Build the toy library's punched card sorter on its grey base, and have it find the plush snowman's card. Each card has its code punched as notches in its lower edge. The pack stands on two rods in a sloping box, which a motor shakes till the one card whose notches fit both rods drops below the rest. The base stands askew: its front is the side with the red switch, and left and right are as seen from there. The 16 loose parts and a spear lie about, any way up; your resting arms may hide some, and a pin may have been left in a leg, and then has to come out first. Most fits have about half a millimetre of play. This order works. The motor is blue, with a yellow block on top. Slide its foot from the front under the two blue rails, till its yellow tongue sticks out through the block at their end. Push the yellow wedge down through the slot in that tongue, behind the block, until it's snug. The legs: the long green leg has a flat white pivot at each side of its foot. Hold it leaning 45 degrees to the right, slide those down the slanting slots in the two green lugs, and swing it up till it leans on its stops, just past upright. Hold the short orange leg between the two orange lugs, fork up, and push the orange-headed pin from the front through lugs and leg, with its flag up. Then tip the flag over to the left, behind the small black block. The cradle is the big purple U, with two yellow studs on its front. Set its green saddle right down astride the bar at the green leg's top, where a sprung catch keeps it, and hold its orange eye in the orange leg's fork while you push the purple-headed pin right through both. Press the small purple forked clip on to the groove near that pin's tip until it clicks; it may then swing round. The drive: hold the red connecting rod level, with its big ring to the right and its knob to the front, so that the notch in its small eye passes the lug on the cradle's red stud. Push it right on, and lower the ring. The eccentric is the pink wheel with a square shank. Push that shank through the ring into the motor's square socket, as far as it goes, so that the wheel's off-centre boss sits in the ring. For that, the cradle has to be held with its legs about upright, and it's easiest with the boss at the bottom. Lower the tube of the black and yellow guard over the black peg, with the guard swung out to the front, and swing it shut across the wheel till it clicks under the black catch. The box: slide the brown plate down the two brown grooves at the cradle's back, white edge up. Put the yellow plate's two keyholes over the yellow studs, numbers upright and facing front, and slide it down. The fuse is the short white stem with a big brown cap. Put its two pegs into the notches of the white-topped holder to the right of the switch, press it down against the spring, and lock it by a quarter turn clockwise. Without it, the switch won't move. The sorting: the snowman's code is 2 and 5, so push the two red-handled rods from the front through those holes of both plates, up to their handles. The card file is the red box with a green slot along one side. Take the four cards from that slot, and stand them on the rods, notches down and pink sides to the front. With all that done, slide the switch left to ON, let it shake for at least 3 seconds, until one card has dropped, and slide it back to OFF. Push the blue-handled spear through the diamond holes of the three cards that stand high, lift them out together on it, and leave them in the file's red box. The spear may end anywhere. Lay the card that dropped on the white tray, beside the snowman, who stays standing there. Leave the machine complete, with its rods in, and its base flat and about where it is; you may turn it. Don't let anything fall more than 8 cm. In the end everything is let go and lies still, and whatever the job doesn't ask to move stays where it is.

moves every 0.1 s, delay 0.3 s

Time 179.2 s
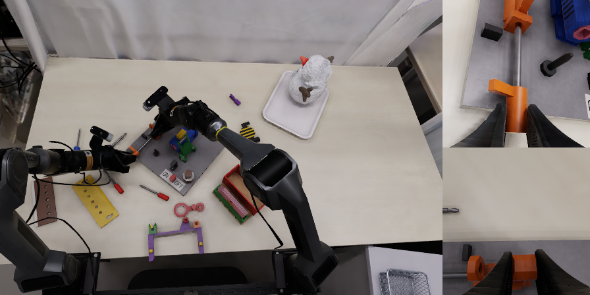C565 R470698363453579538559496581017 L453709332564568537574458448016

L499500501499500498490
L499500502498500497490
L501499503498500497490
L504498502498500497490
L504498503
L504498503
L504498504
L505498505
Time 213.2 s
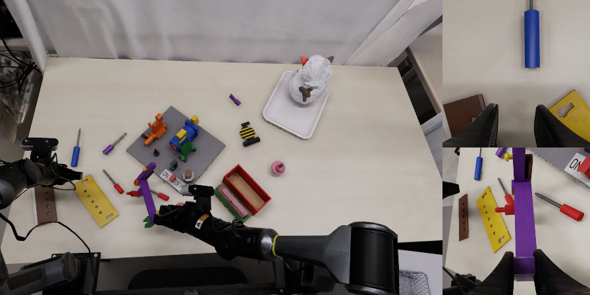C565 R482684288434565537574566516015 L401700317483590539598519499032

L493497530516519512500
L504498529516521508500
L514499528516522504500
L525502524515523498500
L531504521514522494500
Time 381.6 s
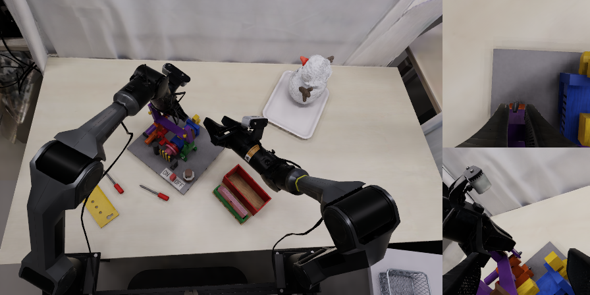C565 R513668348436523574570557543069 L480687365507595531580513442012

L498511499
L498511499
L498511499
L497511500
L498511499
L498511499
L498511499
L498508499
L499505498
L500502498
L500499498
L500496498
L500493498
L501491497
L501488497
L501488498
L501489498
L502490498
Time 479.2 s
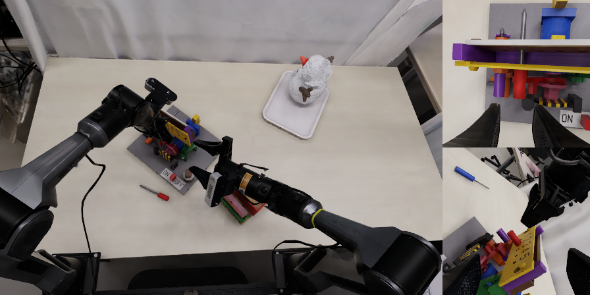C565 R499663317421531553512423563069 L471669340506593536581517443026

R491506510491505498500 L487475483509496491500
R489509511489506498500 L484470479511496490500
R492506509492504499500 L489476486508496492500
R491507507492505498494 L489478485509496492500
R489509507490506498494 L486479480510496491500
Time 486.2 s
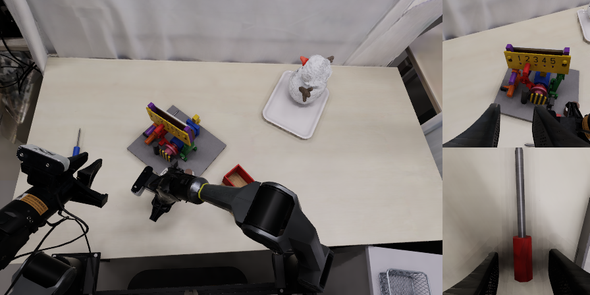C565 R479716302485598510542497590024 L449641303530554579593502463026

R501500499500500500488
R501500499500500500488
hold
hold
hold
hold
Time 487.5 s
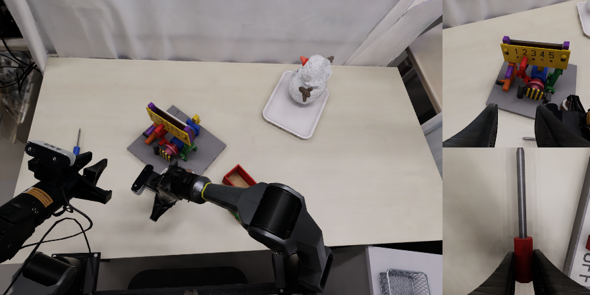C565 R478710301483598509546500589013 L451645305532561573593495463033

R469486493494518520490 L519511519484503486515
R471485495494518519490 L518507522486502484514
R472483497494519519490 L517505525487502482508
R475482500495519518490 L513501527490501482500
R476481502495519518490 L511498528493501482500
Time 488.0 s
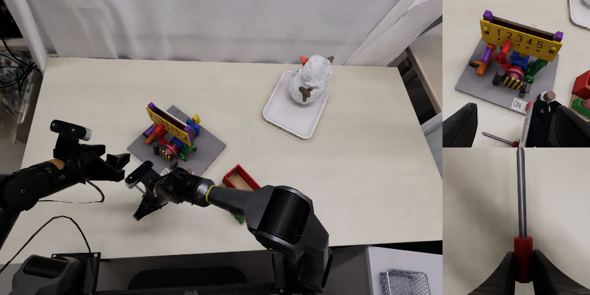C565 R467705298462592507563520575013 L457652314544570556589471466066

R479480504495519518490 L508495524496500484500
R481480505495520517490 L506495521497500486500
R484480507495520517490 L504494512499501491500
R486480509495521517490 L504494505500502496500
R489480511496521516490 L505495499500503498500
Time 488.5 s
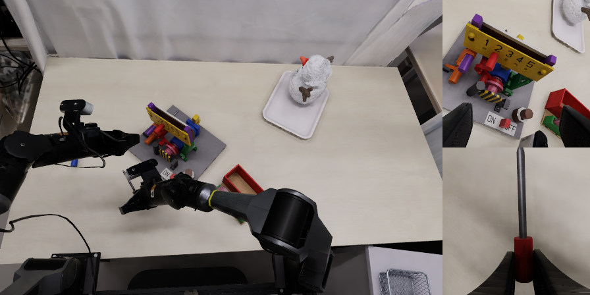C565 R460699299445583513574541553013 L460655326558565550581448473070

R491480513496521516490 L504496498
R493480514496521515490 L504496497
R496481515496521515490 L504496497
R499481516496522514490 L503496498
R502482516497522514490 L502498499
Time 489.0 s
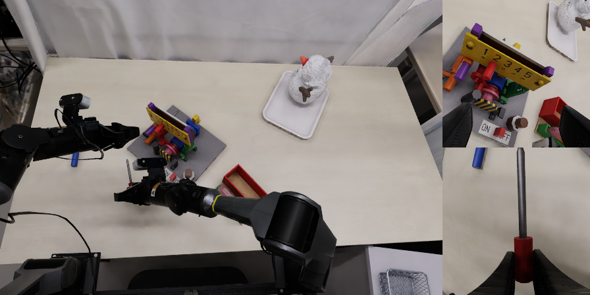C565 R457694304436572525577559527013 L460654327560563549579445474070

R505483517497522513490
R508484518498522512490
R511485518498522512490
R514486518498523512490
R516487518498523511490
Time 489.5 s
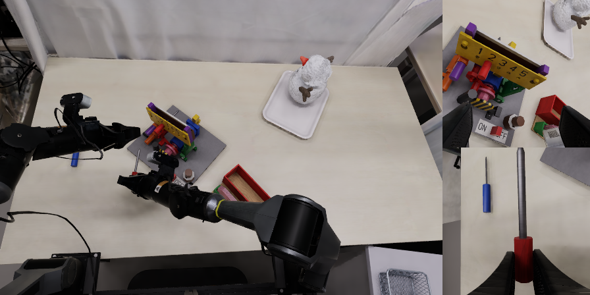C565 R459689311435563542570572499013 L461653327561562548578444472070

R516488516498521510490
R513490512499516508490
R511492509500513506490
R509493506500510505490
R508493505500509505490
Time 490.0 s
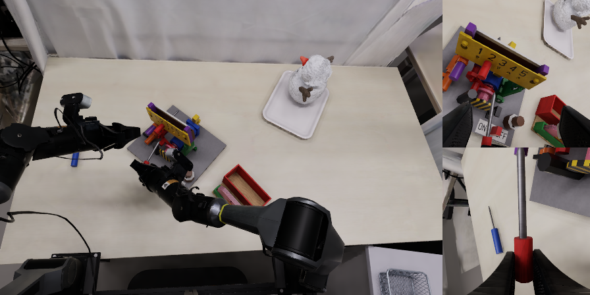C565 R466686318443558558556580476013 L461653327561562548578444472070

R507493505500508504490
R504494504501506503490
R504494503501505503490
R505495503501505503490
R506494503501506503490
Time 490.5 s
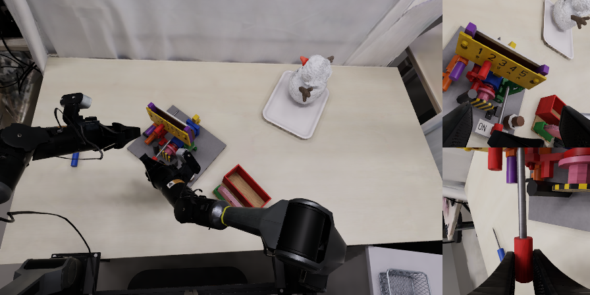C565 R471685321448556565548582468013 L461653327561562548578444472070

R503494502501505503490
R501495501501503502490
R499495500
R498495499
R498495499
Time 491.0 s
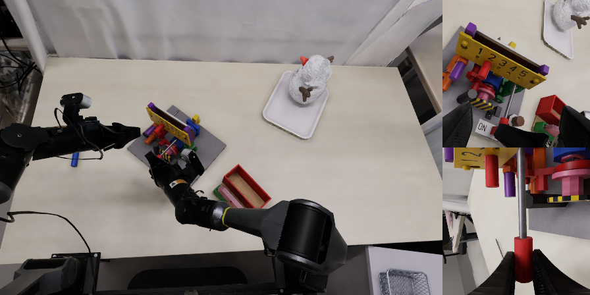C565 R473685322451555568544583465013 L461653327561562548578444472070

R497495500
R498496500
R498497500
R498497500
R498498500
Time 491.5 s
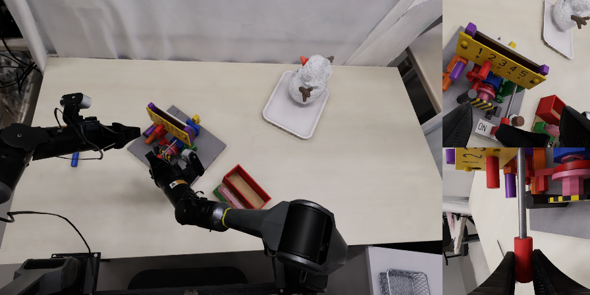C565 R473684322451554568544583465013 L461653327561562548578444472070

R498498501
R499498501
R499499501
hold
hold
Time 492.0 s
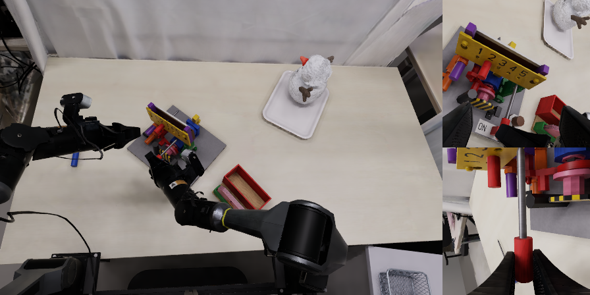C565 R472684322451554568544583466013 L461653327561562548578444472070

R501499503
R503499505
R503499505
R503499506
R503499506500499500490
R502500504
R501501502
R500502501
R501503501
R501503501
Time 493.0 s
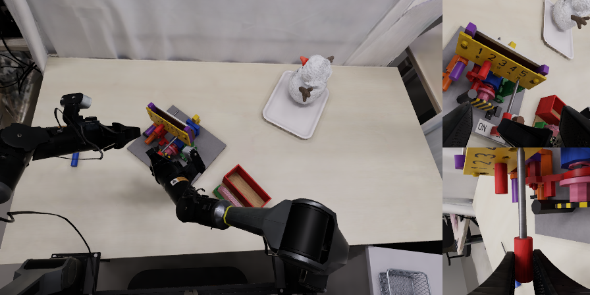C565 R473682324451553569543584467013 L461653327561562548578444472070

R501502500
R501502500
R501502500
hold
hold
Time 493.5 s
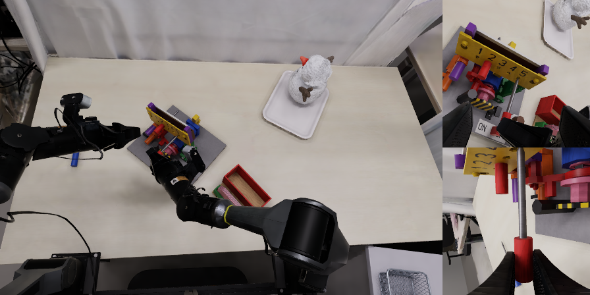C565 R473683324450553569543584466013 L461653327561562548578444472070

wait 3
R501502498
R501503496
R500502497
R500500497
hold
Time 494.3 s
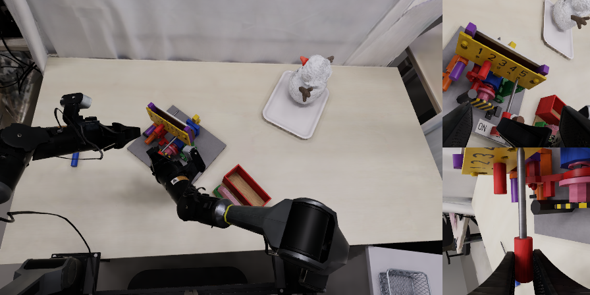C565 R473683324450554568543583466013 L461653327561562548578444472070

hold
hold
hold
R499499500
R499498500
R499498500
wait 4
R500499502
R501498504
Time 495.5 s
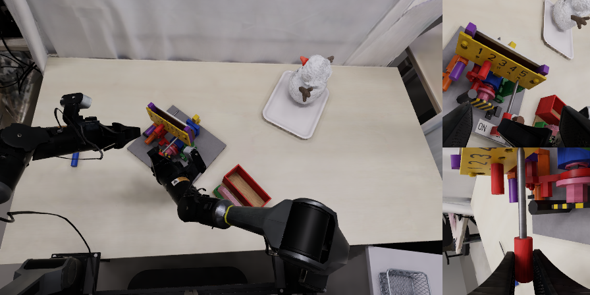C565 R474683324451554568544583466013 L461653327561562548578444472070

R502498505
R502498505
R503499506
R503500506
R504500506
R504501506
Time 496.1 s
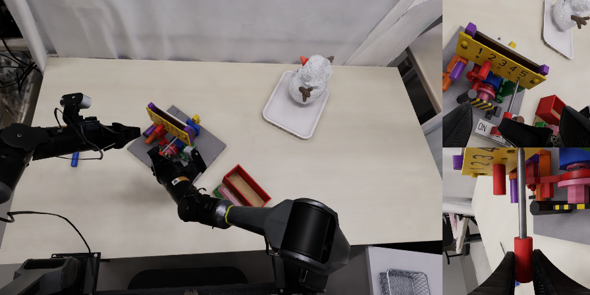C565 R474683325451553569544584467013 L461653327561562548578444472070

R505501507
R507501508
R506501507
R504501504
R503501502
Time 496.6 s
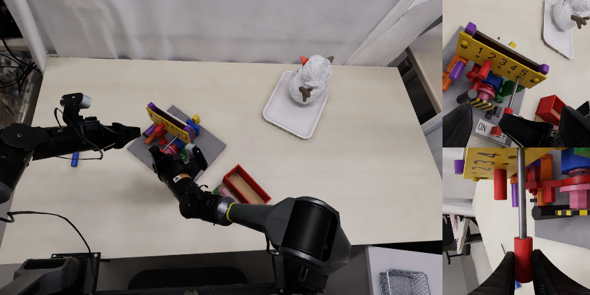C565 R475683326450553568543584466013 L461653327561562548578444472070

R502501502
R502501502
R502502502
R502501501
hold
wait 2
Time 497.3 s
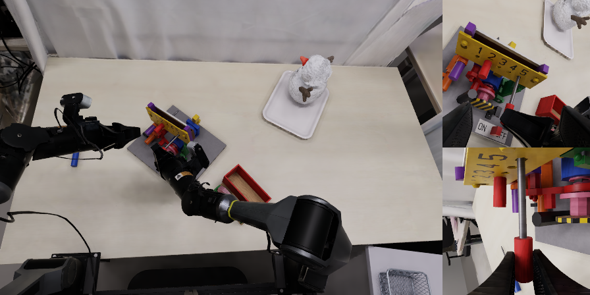C565 R476683327450553568544584466013 L461653327561562548578444472070

hold
R502500502
R503500505
R504500505
R503500505
R503500504
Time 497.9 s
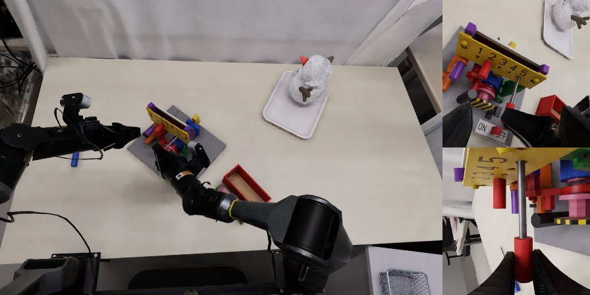C565 R476683328450554568544583466013 L461653327561562548578444472070

R503500503
R503500503
R502499503
R504499505
R505499507
